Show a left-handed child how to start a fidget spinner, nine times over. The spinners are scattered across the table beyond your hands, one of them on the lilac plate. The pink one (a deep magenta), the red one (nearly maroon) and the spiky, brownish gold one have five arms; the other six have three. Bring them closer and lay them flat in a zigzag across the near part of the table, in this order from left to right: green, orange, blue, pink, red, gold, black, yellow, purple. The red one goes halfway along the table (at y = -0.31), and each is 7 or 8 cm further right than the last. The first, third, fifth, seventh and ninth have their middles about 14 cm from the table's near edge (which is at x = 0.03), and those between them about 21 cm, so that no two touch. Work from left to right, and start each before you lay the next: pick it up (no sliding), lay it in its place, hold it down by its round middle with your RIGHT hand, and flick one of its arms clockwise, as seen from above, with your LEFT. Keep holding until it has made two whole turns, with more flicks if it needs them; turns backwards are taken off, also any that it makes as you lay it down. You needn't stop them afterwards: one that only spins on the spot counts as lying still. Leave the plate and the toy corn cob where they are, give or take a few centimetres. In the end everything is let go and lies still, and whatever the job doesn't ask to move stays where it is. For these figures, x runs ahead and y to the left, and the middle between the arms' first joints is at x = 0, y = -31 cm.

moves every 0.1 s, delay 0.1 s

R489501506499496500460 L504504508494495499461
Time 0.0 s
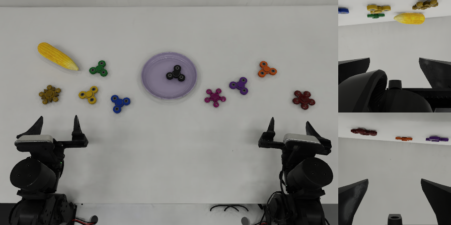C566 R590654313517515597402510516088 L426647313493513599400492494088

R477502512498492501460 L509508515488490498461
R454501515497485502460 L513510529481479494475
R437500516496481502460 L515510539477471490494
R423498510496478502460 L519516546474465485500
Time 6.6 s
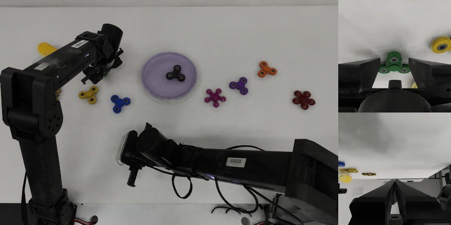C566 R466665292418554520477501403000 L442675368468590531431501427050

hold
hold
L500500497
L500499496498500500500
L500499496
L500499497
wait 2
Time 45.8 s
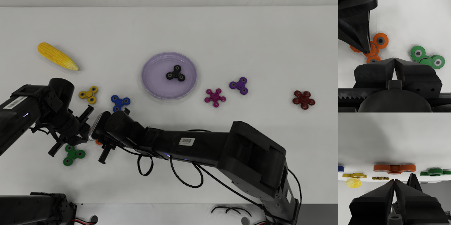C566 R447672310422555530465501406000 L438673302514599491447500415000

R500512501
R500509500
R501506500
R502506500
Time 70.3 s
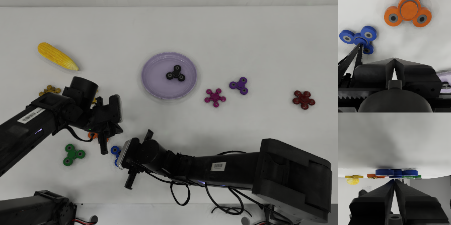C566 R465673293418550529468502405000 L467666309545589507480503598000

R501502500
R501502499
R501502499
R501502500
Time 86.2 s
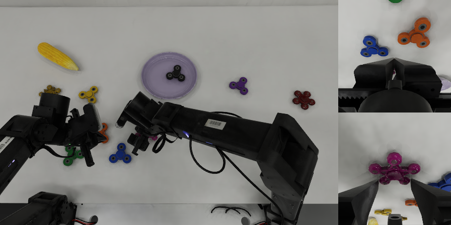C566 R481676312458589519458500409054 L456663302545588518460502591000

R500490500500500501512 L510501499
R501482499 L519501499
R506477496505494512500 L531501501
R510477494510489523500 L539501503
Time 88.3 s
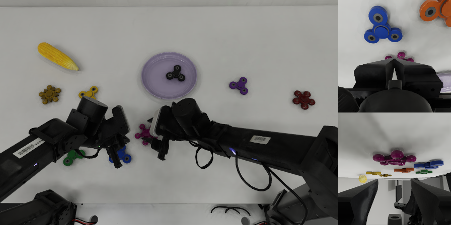C566 R484668310417553519478500403045 L474666301545588518460502592000

R499511501500500500465 L512521497
R499511500500500500477 L505521499
R500511500500500500494 L503514501
R500510500 L501506502
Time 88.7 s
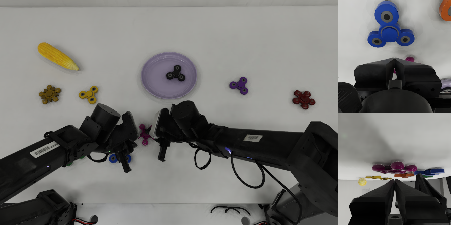C566 R484672310417553519478500402000 L478673300544588517459502591000

R499509501 L500503501
R499506501
R500503500
R501503499
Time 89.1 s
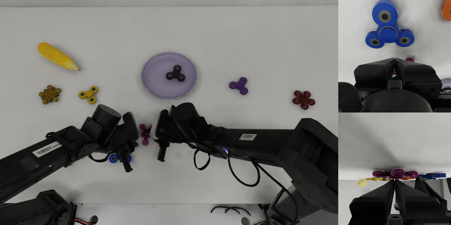C566 R484674310417552519478501402000 L478673300545587518459502591000

R501504499
R501504499
R501503499
R501503499
R501503499
R501503499
R502503499
R502503500
R501503500
R501502499
R501502499
R501503500
R501502500
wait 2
R501502500
hold
L492500531
L483499562
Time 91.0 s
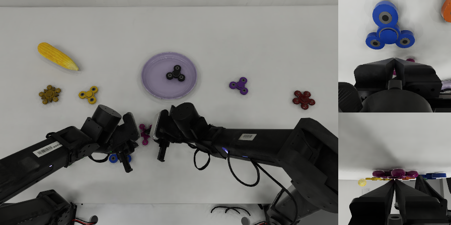C566 R484674310417552519478501402000 L478674301545588518459503591000

L480484555
L481469528501503500500
L490477505499504499500
L496493497498503500500
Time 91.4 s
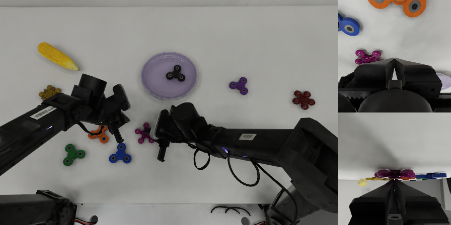C566 R484674310417552519478501402000 L470668319544588520457501590000

L500501495498502500500
L501500497
L501499498
L501499498
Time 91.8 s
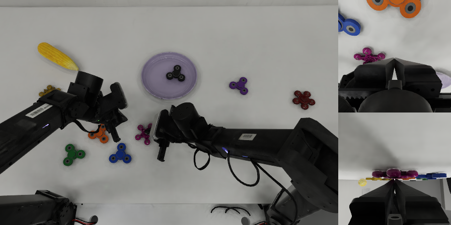C566 R484674310417552519478501402000 L469667319544588519458502591000

L501499498
hold
hold
hold
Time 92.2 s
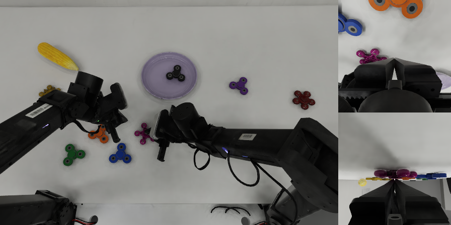C566 R484674310417552519478501402000 L470667318544588518459503591000

hold
hold
hold
hold
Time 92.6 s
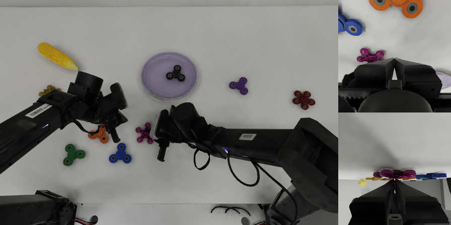C566 R484674310417552519478501402000 L470667318544588518459503591000

hold
hold
hold
hold
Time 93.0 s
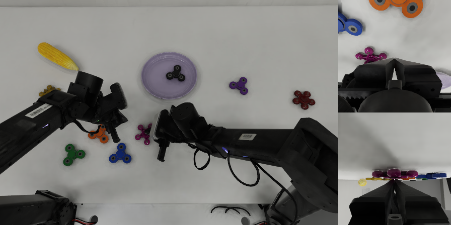C566 R484674310417552519478501402000 L470667318545588518459502591000

hold
hold
hold
hold
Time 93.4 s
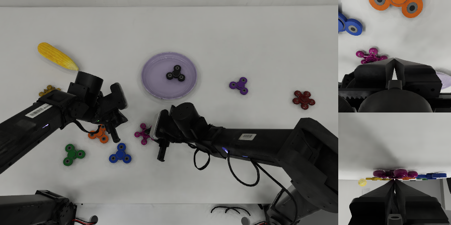C566 R484674310417552519478501402000 L470667318545588518459502591000

hold
hold
hold
hold
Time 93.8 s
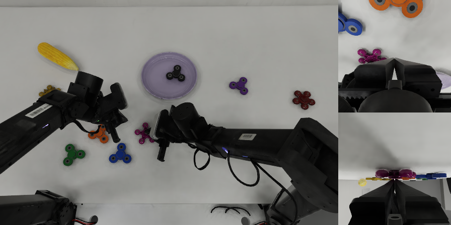C566 R484674310417552519478501402000 L470667318545588518459502591000

hold
hold
hold
hold
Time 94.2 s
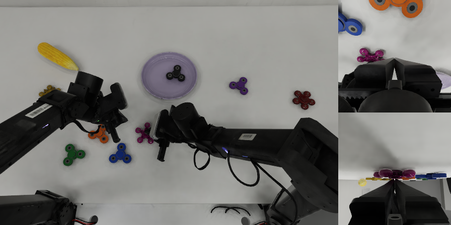C566 R484674310417552519478501402000 L470667318545588518459502591000

hold
hold
hold
hold
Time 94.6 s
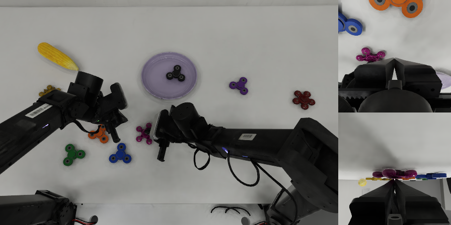C566 R484674310417552519478501402000 L470667318545588518459502591000

hold
hold
hold
hold
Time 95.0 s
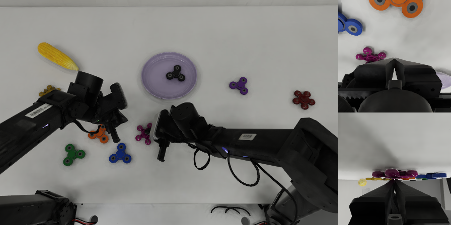C566 R484674310417552519478501402000 L470667318545588518459502591000

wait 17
R496490502
R491479505
R505474507500505499500
R519470508502509501500
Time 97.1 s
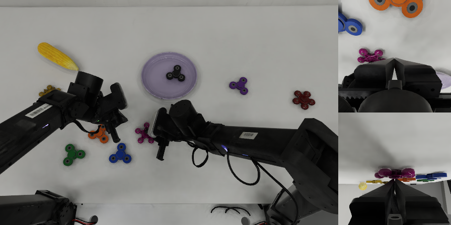C566 R484673310420557518477499403000 L470667318545588518459502591000

R541475511502516500500
R557483514501522499500
R565487516500525498500
R565487516500525498500
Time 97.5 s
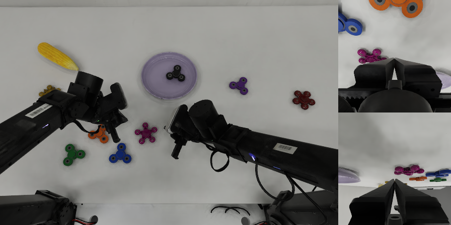C566 R503669312430563533457500410000 L470667318545588518459502591000

R565487516500525498500
R565488516499525499500
R566488516499525499500
R566488516499524499500
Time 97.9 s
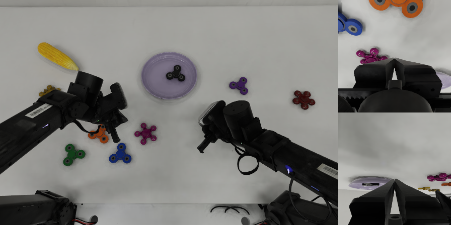C566 R531669317449569551430500429000 L470667318545588518459502591000

R566489515498524499500
R567489515498524499500
R567487516499523499500
R566485518500522499500
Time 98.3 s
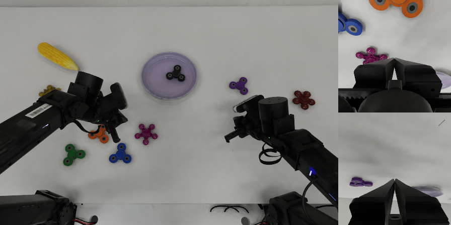C566 R559670320472577557410500456000 L470667318545588518459502591000

R566486519500522500500
R566487519500522500500
R564486519501521500500
R561486519501519500500
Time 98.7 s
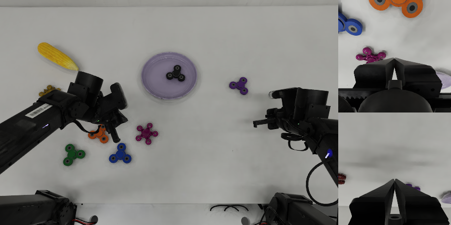C566 R585669323492583555401499487000 L470667318545588518459502591000

R545488517502514500500
R531490515504509499500
R516489513505504499500
R509487513507501498500
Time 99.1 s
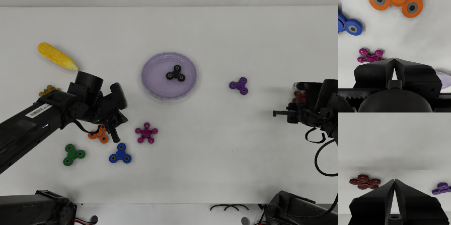C566 R601670325501586550400498505000 L470667318545588518459502591000

R504486512507500498500
R503486512507500498500
R503487512507500498500
R503487512507500498500
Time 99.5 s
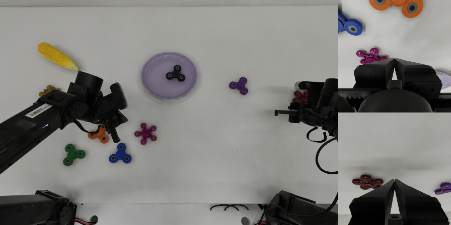C566 R601670325502586551400499505000 L470667318545588518459502591000

R503489510506500499500
R501493506504500500500
R500497503
R500498502
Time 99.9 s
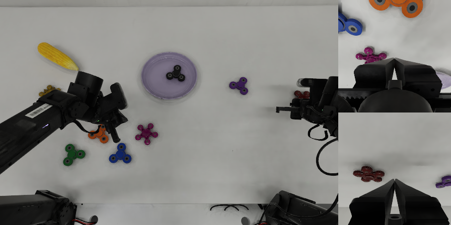C566 R602667328503583555400500505000 L470667318545588518459502591000

hold
hold
hold
hold
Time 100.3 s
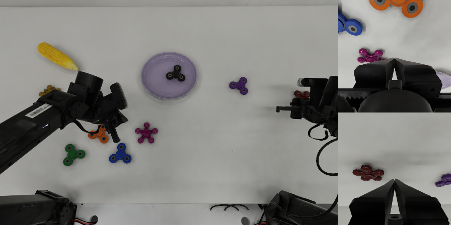C566 R602667328502583556400500505000 L470667318545588518459502591000

hold
hold
hold
R506501506499500500540
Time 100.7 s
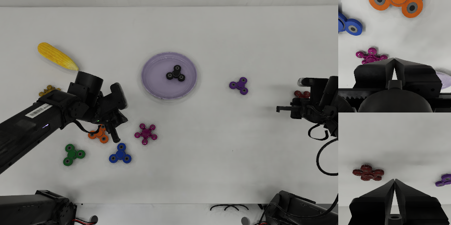C566 R602667328502583556400499505000 L470667318545588518459502591000

R513503513498500500540
R517504517497500500540
R518505517496499500540
R518504517496498500534
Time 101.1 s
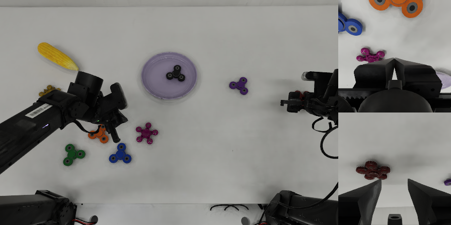C566 R607668333502584554400499506050 L470667318545588518459502591000

R517506515495499500519
R517508515495499500505
R517509515495499500500
R515514513496499500500
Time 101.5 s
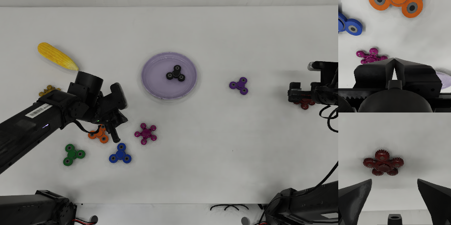C566 R614669341502587550400499506076 L470667318545588518459502591000

R512517511496499500500
R507518505
R503515502
R500509500
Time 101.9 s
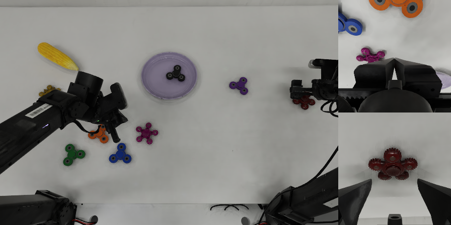C566 R618675345502588547400499506076 L470667318545588518459502591000

R499506499
R499503499
R499503498
R499504498
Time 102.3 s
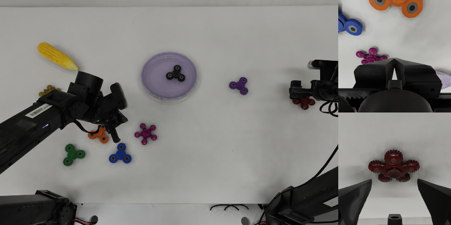C566 R618676345502588547400499506076 L470667318545588518459502591000

R499504498
R499503498
hold
hold
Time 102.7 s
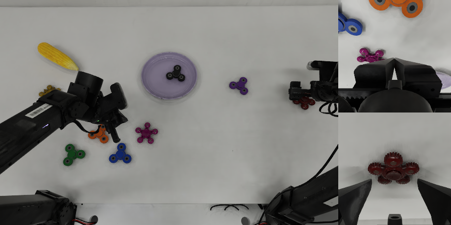C566 R618677344502588547400499506076 L470667318545588518459502591000

hold
hold
hold
hold
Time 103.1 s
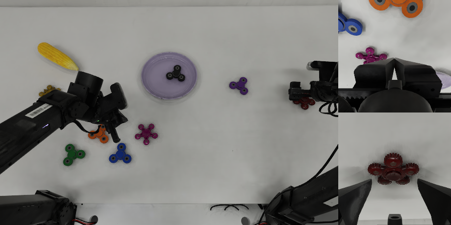C566 R618677344502588547400499505076 L470667318545588518459502591000

hold
hold
hold
R500500500500500500462
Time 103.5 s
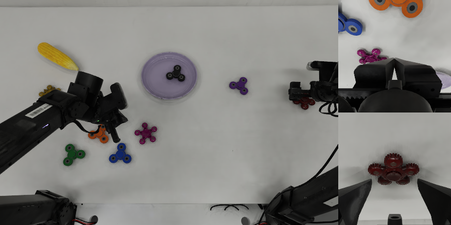C566 R618677344502589546400499505076 L470667318545588518459502591000

R500500500500500500462
R500500500500500500476
R500500500500500500485
R500500500500500500485
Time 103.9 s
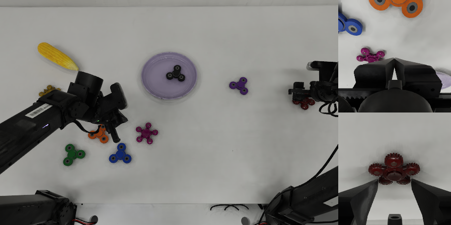C566 R618677344502589546400499505055 L470667318545588518459502591000

R500500500500500500485
R500489500
R500478500
R484466494501495500490
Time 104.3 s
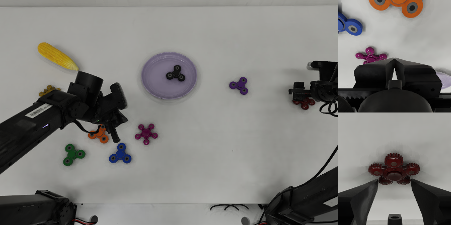C566 R618675344502589546400499506055 L470667318545588518459502591000

R467462487501490500490
R447476478500484501490
R437492473499481501490
R432501471498480502490
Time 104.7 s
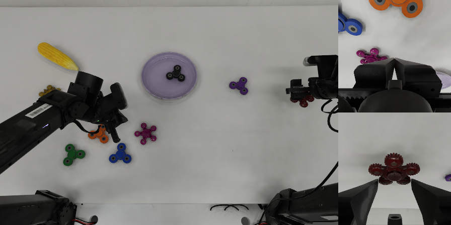C566 R605664339497588548400501492055 L470667318545588518459502591000

R433499474500480501490
R434499474500480501490
R434499473500480501490
R435500473500481501490
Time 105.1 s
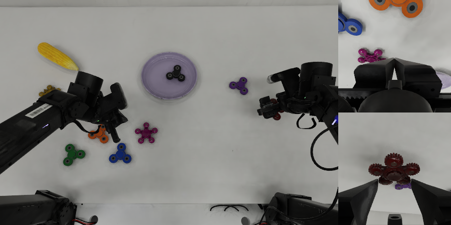C566 R576664326481588543408500461055 L470667318545588518459502591000

R436500473500482501490
R437499473500483500490
R437499473500483500490
R437499474500483500490
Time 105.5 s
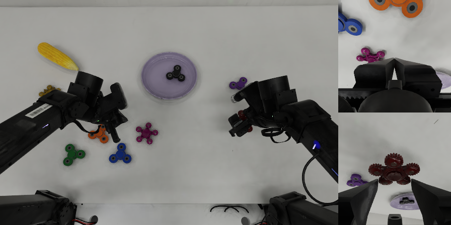C566 R553664317472588538420500440055 L470667318545588518459502591000

R437499474499483501490
R436498475500483501490
R435496477501483501490
R434496477501483501490
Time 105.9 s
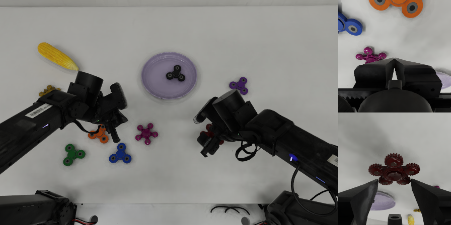C566 R529664305464589528439500421055 L470667318545588518459502591000

R434497477501484502490
R440507479501485502490
R446517482501486502490
R467523490501492501490
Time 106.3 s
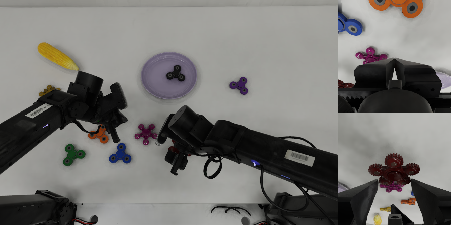C566 R505667296458589518459499409055 L470667318545588518459502591000

R484522498501497502490
R495517502
R497513502
R497505503
